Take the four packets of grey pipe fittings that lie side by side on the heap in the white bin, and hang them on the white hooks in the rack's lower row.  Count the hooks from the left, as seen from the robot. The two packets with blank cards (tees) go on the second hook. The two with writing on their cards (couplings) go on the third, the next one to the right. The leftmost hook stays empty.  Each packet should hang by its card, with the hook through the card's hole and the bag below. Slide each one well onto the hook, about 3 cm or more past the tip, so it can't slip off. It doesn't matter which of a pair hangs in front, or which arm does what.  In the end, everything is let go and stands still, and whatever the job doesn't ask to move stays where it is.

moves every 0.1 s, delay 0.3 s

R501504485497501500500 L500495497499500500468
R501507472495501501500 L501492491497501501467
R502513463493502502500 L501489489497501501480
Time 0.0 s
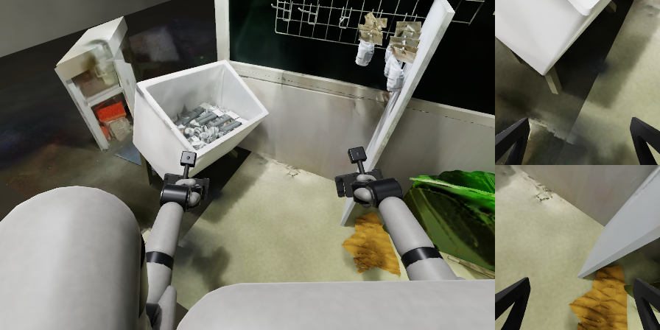C545 R585658387510568573598480506089e578604270 L448659387489567574598519497089e457604270

R504512474495502501500 L501497491
R505509475495502500500 L502500489497501500500
R503508469494502501500 L502496488496501500500
R505507465494502501500e497507475 L502491488496501500500
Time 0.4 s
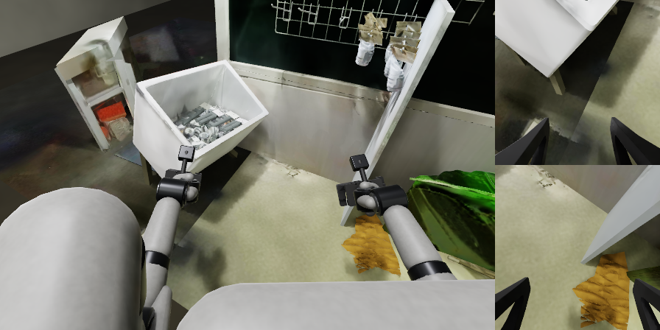C545 R584661378509572568598481507089e579605264 L447652386488567573598521497054e455603269

R505508476496502501500e495506482 L502496492497501500500
R502512473495502501500 L502497491497501500500
R501510469494501501500 L502496488496501500500e501503493
R503508466494502501500 L502491489497502500500e499502493
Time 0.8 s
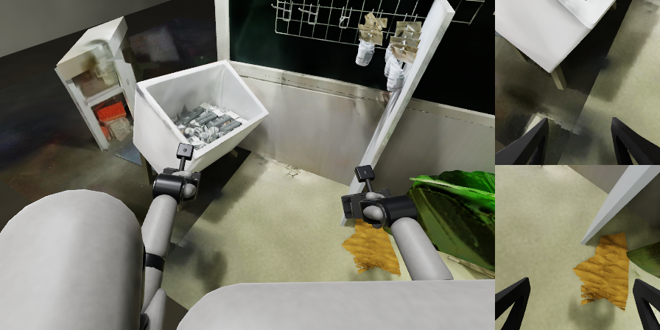C545 R586663367511577563598482506089e580607256 L447648383488569571597522495055e454603267

R503509475495502502500 L500496492
R501510474495501502500 L502497491497501500500
R501508470494501502500 L501495488496501500500
R503509465493502502500 L500490489496501501500
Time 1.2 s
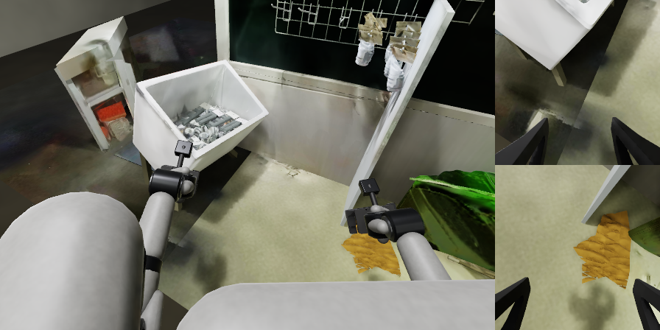C545 R587667355511581557598483505089e579608249 L447644380489571569597522493055e453604265

R500510475495501502500 L501496492497501500500
R499509475495501502500 L502497492497501500500
R500508470495501502500 L501493490497501500500
R503509465494502502500 L501489490497501500500
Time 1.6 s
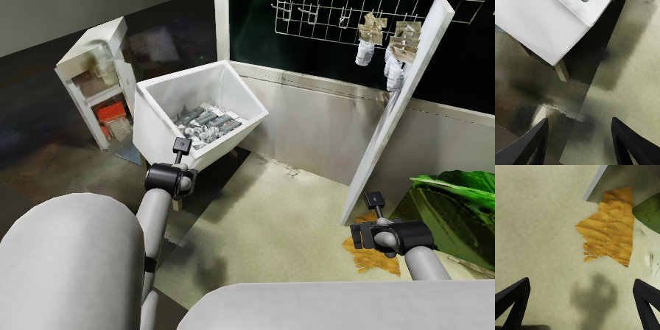C545 R588670344512586550599484505089e580608242 L447640377488573567597524492055e451603264

R501510473494501502500 L501495492
R499509474495501502500 L502496492497501500500
R500508470495501502500 L501493490496501500500
R502509465494502502500 L501490490496502500500
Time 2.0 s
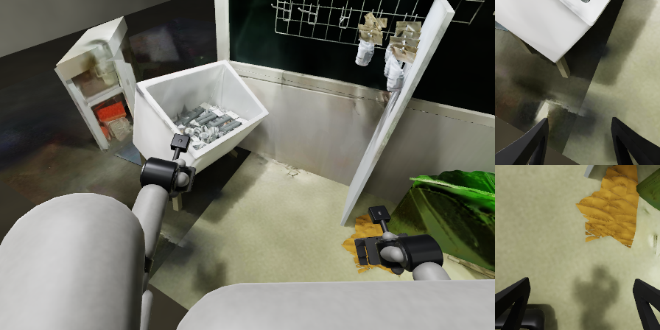C545 R589673333512589544599485504089e580608235 L446636375488575565597524490055e449602264

R499510473494501502500 L501495493
R499509474494501502500 L501493494
R500507471495501502500 L501492491497501500500
R502508466494502502500 L501489490496501500500
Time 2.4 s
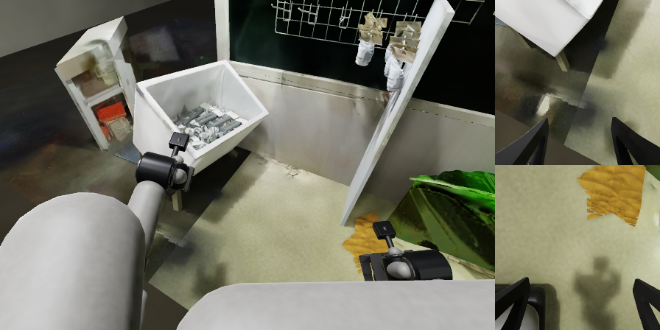C545 R590677321511592537599486504089e580607228 L447633371488577562596524488055e447601263

R499509473494501502500 L501495493497501500500
R499508474495501502500 L501492494498501500500
R501507471495502502500 L501492491497501500500
R502508468494502502500 L501489492497501500500
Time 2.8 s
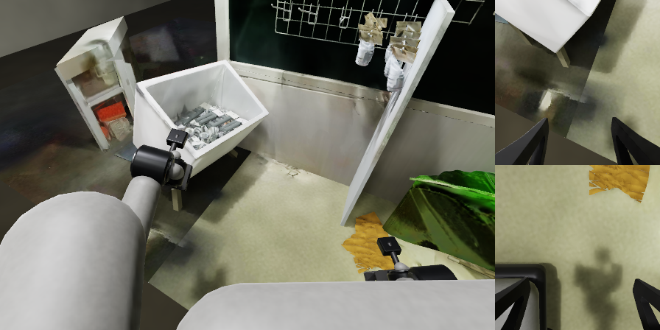C545 R591680310511595529599487503089e579605222 L446628369488579560596525487055e445600264

R498509473495501502500 L501493494e491494502
R499506479496501502500 L501495494498501500500e491494501
R501504483497501502500e505495492 L497495494
R501504484497501501500e506495493 L498495495498500501500
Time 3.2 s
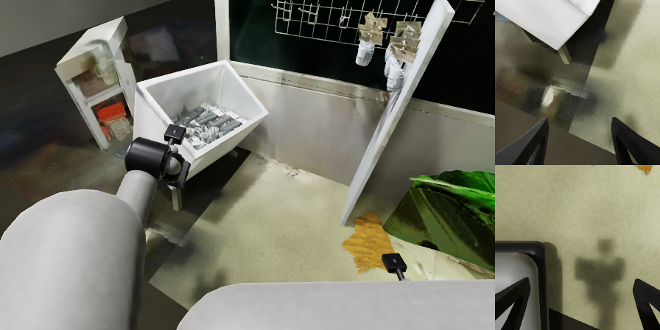C545 R592683299510597522599489503089e579603217 L447624366489581558596524485055e443599264

R502504485 L499496496
R502503488498501500500 L500497497
R502502491 L500498497
R502501494499501500500 L501500496498501501500
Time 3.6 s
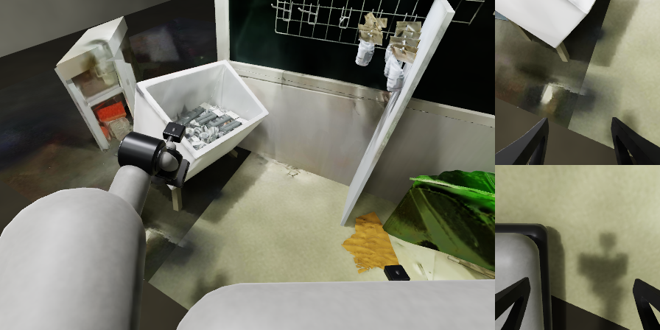C545 R591685292508598518600491503089e580601214 L447622365489582556596524484055e440597265

R501502493498501501500 L500500496
R501502492 L500499497
R502501492 L500499497
R500501494 L498500498
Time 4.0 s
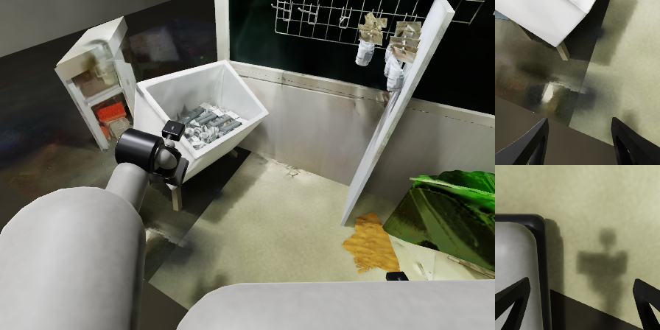C545 R592686289509598516600491502089e580600212 L447620364489582556595524483055e440597265

R498501498 L498502498
R499500502 L499502498
R499499502 L499502498
R499499502 L499503498
